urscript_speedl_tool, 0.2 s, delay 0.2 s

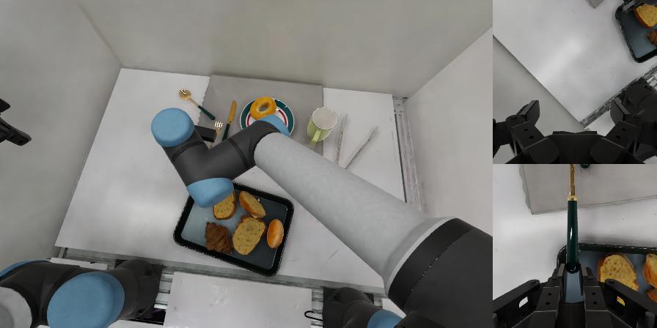R -138 662 209, 0 100 0, 97 0 -25, 16. L -415 358 206, 1 100 -2, 68 -1 -74, 85. Camera 765, 0 94 34, 100 0 0

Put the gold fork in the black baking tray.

speedl(in_tool([-0.236, 0.004, 0.000, 0.00, 0.00, 0.06]), a=5) # right
rq_move(254) # right
speedl(in_tool([0.000, 0.000, 0.000, 0.00, 0.00, 0.00]), a=5) # left
rq_move(0) # left
